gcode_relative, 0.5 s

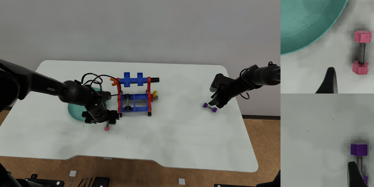R 404 -331 72, 15 24 -96, 87 -50 1, 34. L 275 160 65, 11 0 -99, -1 -100 0, 72. Camera 10 -9 658, 58 3 -82, 6 -100 0

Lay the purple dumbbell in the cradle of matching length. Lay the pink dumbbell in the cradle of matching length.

T1 G91 G1 X0.2 Y0.1 Z0.3 A0.2 B0.0 C0.0 S35.0
T2 G91 G1 X-0.1 Y0.1 Z0.2 A-0.1 B0.0 C0.0 S71.9
